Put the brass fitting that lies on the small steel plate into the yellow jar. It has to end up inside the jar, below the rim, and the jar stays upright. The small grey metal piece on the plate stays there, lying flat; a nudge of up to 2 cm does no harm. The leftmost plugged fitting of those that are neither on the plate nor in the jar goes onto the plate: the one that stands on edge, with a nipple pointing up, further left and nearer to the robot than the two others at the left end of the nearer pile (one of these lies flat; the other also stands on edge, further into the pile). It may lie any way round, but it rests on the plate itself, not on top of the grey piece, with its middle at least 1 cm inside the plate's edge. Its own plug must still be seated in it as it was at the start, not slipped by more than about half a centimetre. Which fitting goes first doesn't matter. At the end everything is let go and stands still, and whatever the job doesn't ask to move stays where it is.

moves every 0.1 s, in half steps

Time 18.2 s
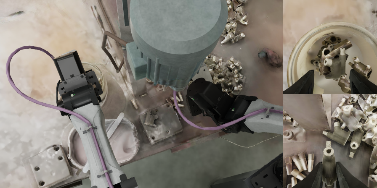C572 R536741331474578557592501540015 L454722330479587545591501541043

R486460426498506495490 L507414429
R475472426498508495490 L510442427
R487482451500512496490 L512470450
R485488454501514498490 L512484472
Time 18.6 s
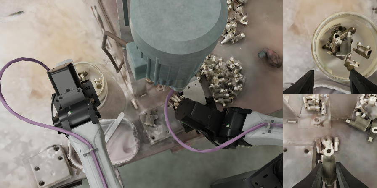C572 R529736319473579555591502542015 L453715321478586545591502542043

R480494452502514496490 L512482490
R486498461503512495490 L510480494
R475496456502510496490 L510480494
R475494456504512497490 L509480496
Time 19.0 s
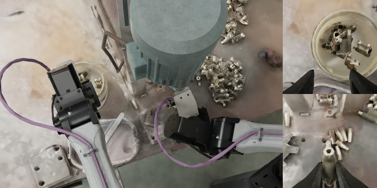C572 R523736312475580555591501541015 L453715320478587545591502541043

R472506459504512497490 L510480494
R473520461505510498490 L510480494
R489532483505512498490 L510480494
R496536498505510498490 L509478496
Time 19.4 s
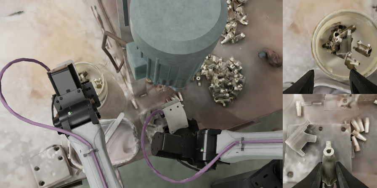C572 R518739305476581554591499540015 L453715320478587545591502541043

R496524507506508501490 L509480496
R495516509507506504490 L509480496
R501508507507506504490 L508478497
R506506505506506501490 L506478496
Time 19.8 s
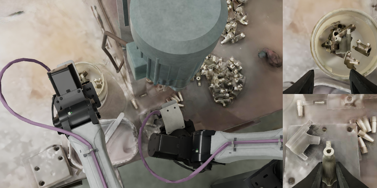C572 R516742306476580555592501539015 L454715320478587545591502541043

R512506504505506498525 L506478496
R513506505504506497525 L506478496
R514506503505504496521 L506478496
R514506503505504496500 L506478496
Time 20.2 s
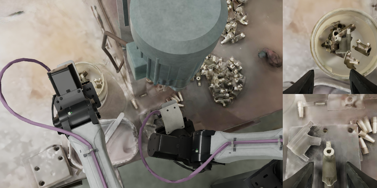C572 R516742306475580555592502539039 L454715320479587544591502541043

R514506503505504496500 L506478496
R514506503505504496500 L506478496
R518492496505504496500 L505480498
R521476486505504496500 L503488499
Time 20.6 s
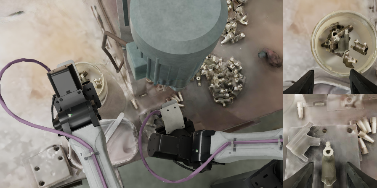C572 R516742306476580556592501538039 L454713320479586546592501540043

R529452474505504496500 L502496501
R529432470
R525428477
R530436486504506502500
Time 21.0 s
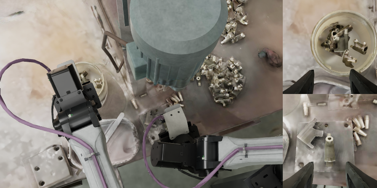C572 R518734301475579556592501539039 L454713319479586546592501540043

R539452490502506496500
R540458491503504495500
R533460492
R525466495
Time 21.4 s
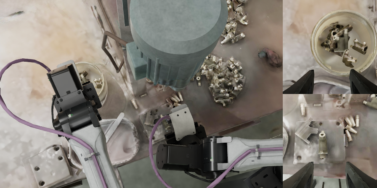C572 R521730300477580556593500538039 L454713319479586546592501540043

R523470498
R521472499
R521470497
R520468497
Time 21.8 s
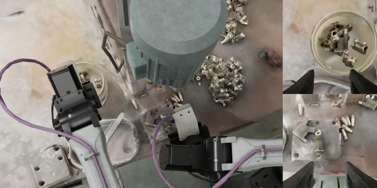C572 R524728299478580556593499538039 L454713319479586546592501540043

R520468497
R516472499
R513476500
R511480501
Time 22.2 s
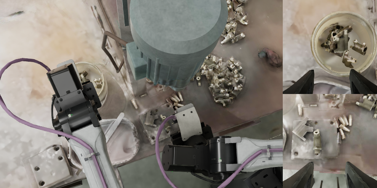C572 R525726299478580556593499538039 L454712320479586546592501540043

R509482500
R509482500
R506482501
R506482501
R506482501
R506482501
R506482501
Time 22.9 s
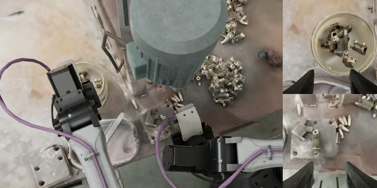C572 R525726299479580556593498537039 L454712320479586546592501540043

R506484501
R504490500
R503496499
hold
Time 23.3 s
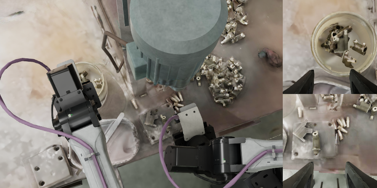C572 R526724299478579557593499537039 L454712320479586546592501540043

hold
hold
hold
hold
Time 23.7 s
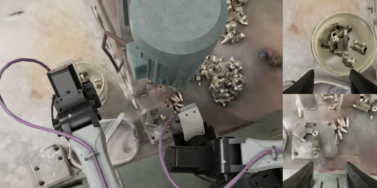C572 R526724299478579557593499537039 L454712320479586546592501540043

hold
hold
hold
hold
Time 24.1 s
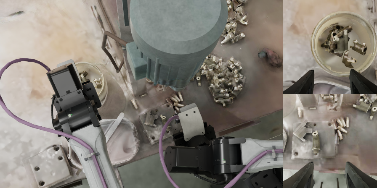C572 R526724299478579557593499537039 L454712320479586546592501540043

hold
hold
hold
hold
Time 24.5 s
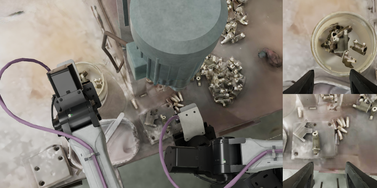C572 R526724299478579557593499537039 L454712320479586546592501540043

done
